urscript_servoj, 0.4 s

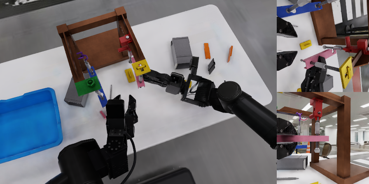R joints -24 -31 36 -59 -109 36 34, 532 -95 149, 61 79 1, 2 0 -100, 14. L joints -36 39 -73 -119 70 19 57, 447 -8 165, 77 -30 -57, -34 -94 3, 30. Camera 227 17 817, 33 -11 -94, -32 -95 0
servoj([-0.4172, -0.5381, 0.6333, -1.0366, -1.8993, 0.6336, 0.5931]) # right
rq_move(220) # right
servoj([-0.6208, 0.6758, -1.2666, -2.0710, 1.2163, 0.3311, 0.9946]) # left
rq_move(182) # left

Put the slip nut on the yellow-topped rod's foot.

servoj([-0.5872, -0.5038, 0.7278, -0.8172, -1.8051, 0.7794, 0.7409]) # right
rq_move(255) # right
servoj([-0.4539, 0.5883, -1.2128, -2.0195, 1.1930, 0.2270, 1.2378]) # left
rq_move(181) # left
